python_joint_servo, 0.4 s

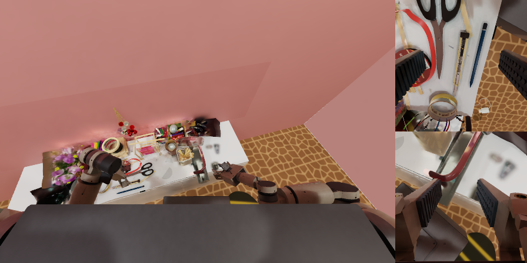R joints 132 -77 -7 106 4 -71 -118, 344 -111 165, 44 37 -82, 64 -76 0, 40. L joints -85 -100 119 -119 16 113 45, 312 372 123, 1 0 -100, -91 -41 -1, 75. Base. Head 0 58. Camera 129 -2 878, 53 -1 -85, 0 -100 0
right.servo_j([2.299, -1.352, -0.115, 1.842, 0.068, -1.232, -2.051])
right.gripper.move(0.040)
left.servo_j([-1.480, -1.749, 2.073, -2.078, 0.275, 1.967, 0.780])
left.gripper.move(0.075)
base.move(0.000, 0.000, 0.000)
head.move(0.000, 1.012)

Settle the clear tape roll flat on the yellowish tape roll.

left.servo_j([-1.508, -1.752, 2.104, -2.050, 0.264, 1.989, 0.804])
head.move(0.000, 1.011)
